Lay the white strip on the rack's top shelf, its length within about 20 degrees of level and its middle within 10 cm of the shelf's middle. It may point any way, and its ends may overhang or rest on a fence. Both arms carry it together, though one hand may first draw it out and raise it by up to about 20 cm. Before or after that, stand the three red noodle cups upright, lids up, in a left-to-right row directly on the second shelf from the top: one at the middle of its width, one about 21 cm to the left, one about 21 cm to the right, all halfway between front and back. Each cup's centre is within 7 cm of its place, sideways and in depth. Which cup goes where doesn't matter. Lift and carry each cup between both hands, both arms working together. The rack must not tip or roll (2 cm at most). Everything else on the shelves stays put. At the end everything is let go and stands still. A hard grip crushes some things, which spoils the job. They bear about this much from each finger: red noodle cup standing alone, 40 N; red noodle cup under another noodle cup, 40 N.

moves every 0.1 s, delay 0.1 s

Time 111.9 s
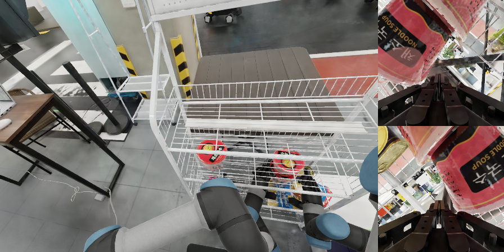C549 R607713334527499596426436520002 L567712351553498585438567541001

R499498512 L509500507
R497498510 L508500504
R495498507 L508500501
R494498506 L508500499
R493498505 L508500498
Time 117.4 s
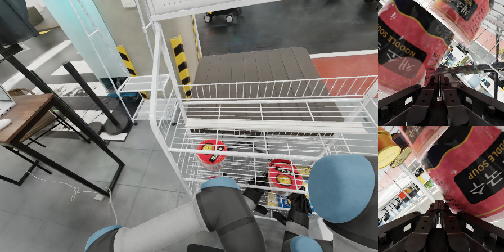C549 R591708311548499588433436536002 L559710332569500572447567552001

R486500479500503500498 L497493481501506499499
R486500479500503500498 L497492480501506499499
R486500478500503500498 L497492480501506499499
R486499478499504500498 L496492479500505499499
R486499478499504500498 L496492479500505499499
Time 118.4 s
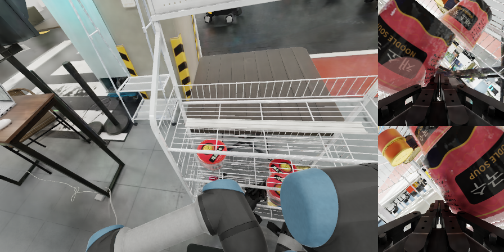C549 R584708298556499583436436542002 L554709322576500565452567556001

R486497478500503499498 L497491477501505498499
R486497478 L497491477501505499499
R486497478500503500498 L496491477500505499499
R486496478 L496491477500505499499
R486496478500503500498 L496491477500505499499
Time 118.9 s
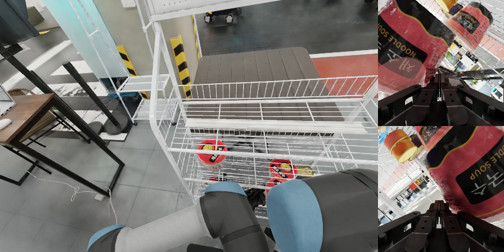C549 R580707291559499581438436545002 L551709317578499562454567558001

R488496482 L498492480500504499499
R489495482 L498491479500504499499
R489494482 L498490479500503499499
R489493481501501500498 L497489477500503499499
R488492480 L497488476500503499499
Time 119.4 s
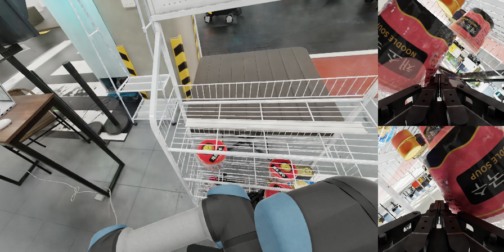C549 R578707285561499579439436547002 L549708311580500560456567559001

R489493482 L497489478500503499499
R489491482 L497487478500503499499
R489490482 L497486478
R489488482500500500498 L497485477
R490489483 L497485479
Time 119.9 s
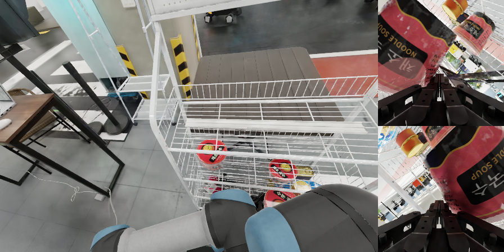C549 R575705279562499578439436548002 L547706306581500559457567560001

R490487484 L497483479
R490485485 L497482480
R490484485 L498480480
R491482486 L498478481
R491480487 L498476482
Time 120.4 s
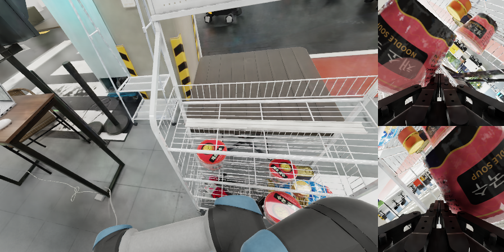C549 R573701274563499578440436548002 L545702301581500558457567560001

R492479488 L499476483
R493478491 L499474485
R494476493 L500473486
R494475494 L500472488
R495479496 L501476490
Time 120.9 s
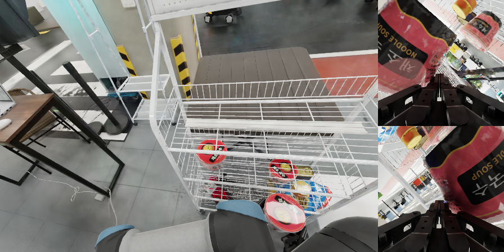C549 R571696270563499578440436548002 L544696297581500558457567560001

R496479498 L502476492
R497478500 L503475493
R497476501 L503473494501500499499
R498475501501498500498 L503472495
R498480501 L503477495
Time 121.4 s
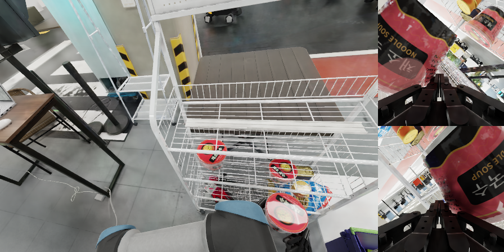C549 R571689269563499578440436548002 L543690296581500559457567560001

R498479503 L504476496
R499479504 L504476497
R500477505500498500498 L505474498
R500476506 L505473499500500499499
R499480506500497500498 L505477499
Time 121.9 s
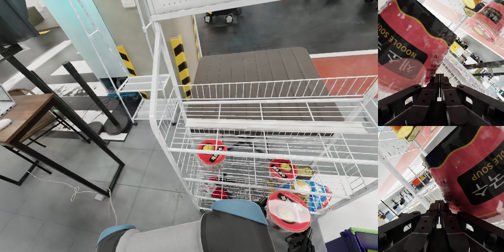C549 R571683269563499578439436548002 L543684296580499559456567560001

R500480507501497501498 L505477501
R501480508501497501498 L506477502
R502478509501497501498 L507476503
R502479510 L507477503500500499499
R503479511 L507477504
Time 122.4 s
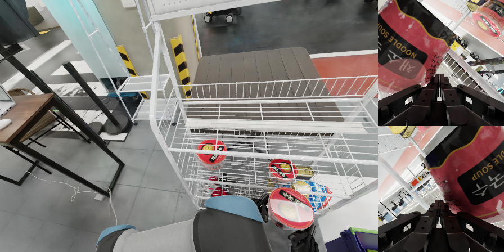C549 R572677271561499579439436547002 L544678297580499560456567560001

R504479512 L508477506
R504479513501497500498 L509476507
R504481513 L509478507500500499499
R505482514501497500498 L510479508
R506483515 L511480509
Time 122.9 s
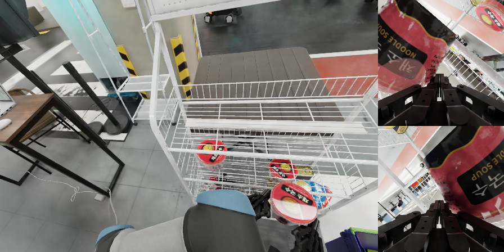C549 R574672274560499580438436546002 L546673300579499561455567559001

R507483516 L512480510500500499499
R507484516 L512481510
R508485518500497500498 L512482511500499499499
R509486519500497500498 L512483512
R509486520500496500498 L513484513500498499499
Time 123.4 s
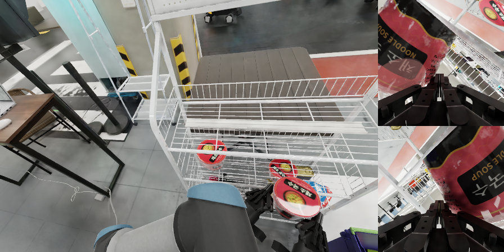C549 R577668278559499580438436545002 L548668303578499562454567559001

R508488518501497500498 L512486511
R509490519501496500498 L512487512
R509491519501496500498 L512488512500498499499
R510492521501495500498 L513489513
R511493521501495500498 L514489513500497498499
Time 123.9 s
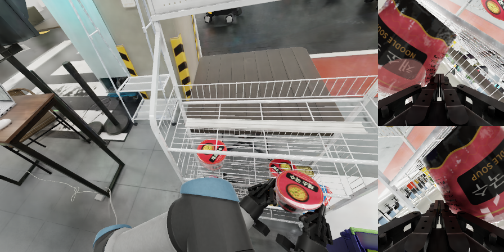C549 R580665283557499582436436544002 L551666307577499564453567557001

R511494520500495500498 L513490512
R511495520500495500498 L514491512500497498499
R511496519500495500498 L514492512500497499499
R511497520500495500498 L514492512500497499499
R512497520501494500498 L515493512500497499499
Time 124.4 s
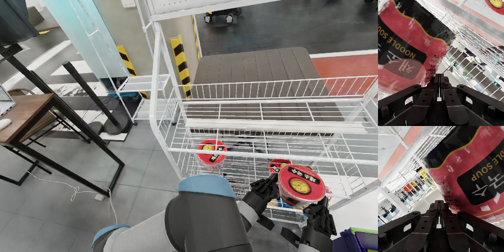C549 R584663289554499584435436541002 L554665312574499567451567555001

R512497521501494500498 L515493513500496499499
R512497521501494500498 L515493513500496499499
R512497520500494500498 L514494512500496499499
R512498520500494500498 L514495512500496499499
R512498520500494500498 L514497512500496499499
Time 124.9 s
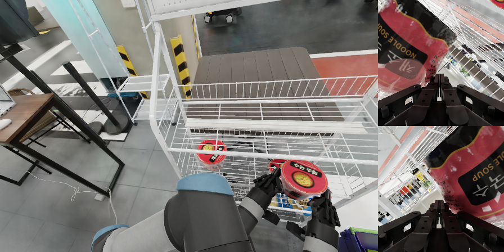C549 R589663294550499586433436538002 L558664316571499570448567553001

R512499521500494500498 L514498512500496499499
R512499521501493500498 L514499512500496499499
R512499522501493500498 L514499512500496500499
R512499522501493500498 L514500512500496500499
R512499522501494500498 L515500512500496500499
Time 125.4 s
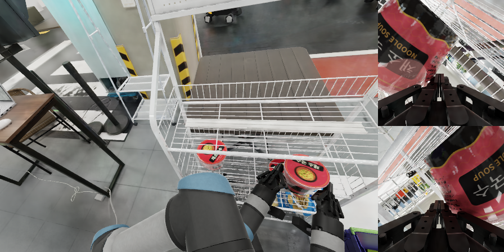C549 R593663300546499589431436535002 L561663320567499574446568550001

R513499522500494500498 L515500512500496500499
R509499517500495500498 L512500509500497500499
R509500517500495500498 L512500509500497500499
R509501517500494500498 L512500509500497500499
R510501519500494500498 L513501510500496500499
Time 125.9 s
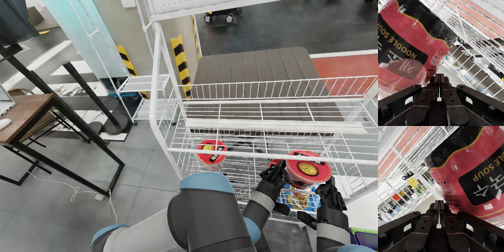C549 R597663305542499591430436531002 L564664324564499577444568548001

R511501520500493500498 L513501511500496500499
R512501521500493500498 L514501511500495499499
R512502521500493500498 L514502511500495499499
R511502521500494500498 L514502511500496499499
R511502519500494500498 L513502511500496500499
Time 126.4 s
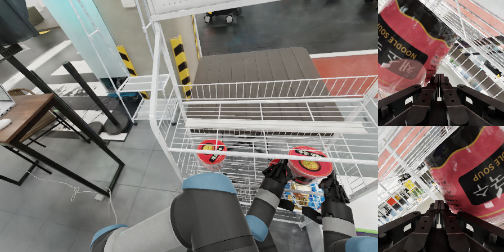C549 R601664311536499593428436528002 L568664328560499580441568545001

R509502517500495500498 L512501509500497500499
R508502516500495500498 L512501508500497500499
R507502515500495500498 L511501508500497500499
R506502514500495500498 L510501507
R505501512500496500498 L509500506501498500499
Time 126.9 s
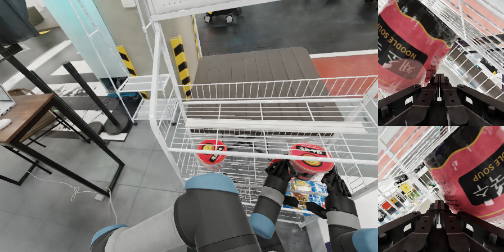C549 R605664316533499595427436524002 L570665331556499583440568542001

R502504509500496500498 L507503503
R500506506 L505505501
R499507503 L504506500
R498508502 L503507499
R497508502 L503507499
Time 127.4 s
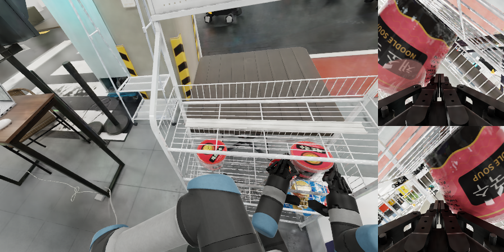C549 R607666318530499595426436523002 L572666333555499584439567541001

R497508501 L503506499
R497507501 L503506499
R496507500 L503505498
R496507500 L502505498
R496506500 L502504498
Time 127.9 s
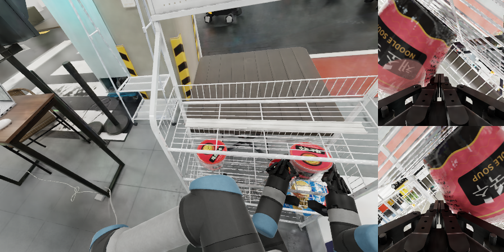C549 R607668318530499595426436522002 L572669333555499584438567541001

R496506500 L502504498
R496506500 L502503498
R496506499 L503503498
R496506499 L503503498
R496505499 L503503498
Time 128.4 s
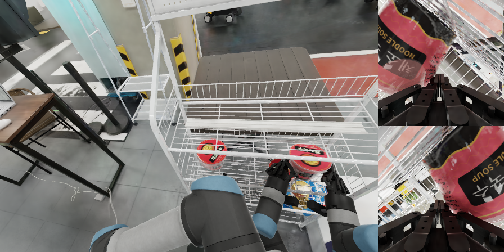C549 R607669318530499595426436522002 L572670333555499584438567541001

R496505499 L502503498
R496505499 L502502498
R496506499 L502502498
R496506499 L503502498
R496505499 L503502498
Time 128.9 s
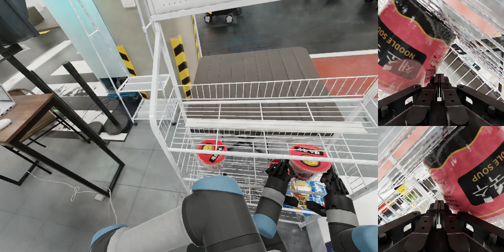C549 R607670318530499595426436522002 L572671333555499584438567541001

R496504499 L503501498
R496503499 L503501498
R496503499 L502500498
R496502499 L502500498
R496502499 L502499498
R496502500 L503499498
R496502500 L503499498
R496502500 L503499498
R496501500 L503499498
R496501500 L502499498
R496501500 L502499498
R496501500 L502499498
R496501500 L502499498
R502500497 L497499501
R507500495 L492498503
R511499493 L488498505
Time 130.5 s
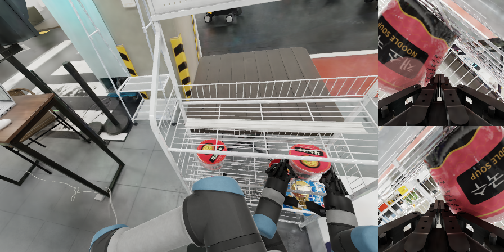C549 R607671318530499596426436522002 L572672333555498584439567541001

R508501488499501501498 L486497500498500500499
R503503484498503501498 L486496494496500499499
R497505481496504501498 L486495488494500499499
R493506479495505501498 L487494484493500499499
R491507478495506500498 L488494481492500499499
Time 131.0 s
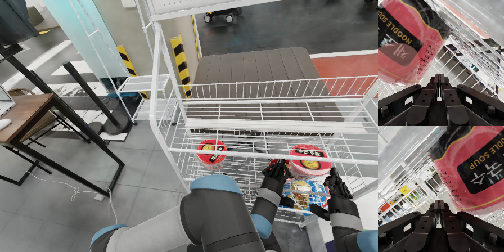C549 R609672315531501595427436524002 L568673332555501584438568540001

R490507477494506500498 L489494480492500499499
R490507477494506500498 L489494479492500499499
R490508477494506500498 L489494479492500499499
R492506481495505500498 L492495483493500499499
R492507481495504500498 L492495483493500499499
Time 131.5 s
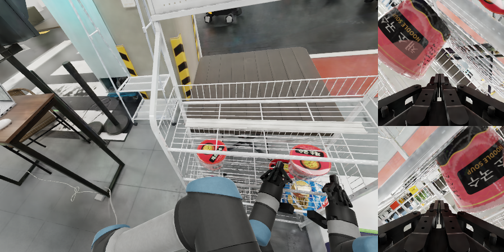C549 R607674308537506593429438533002 L565672326555508583439571534001

R491507481495504500498 L491496482493500499499
R491508480495505500498 L491497480493500499499
R490509479494505501498 L490498479493500499499
R490509478494506501498 L489498478492500499499
R490508480495505501498 L490498479493500499499
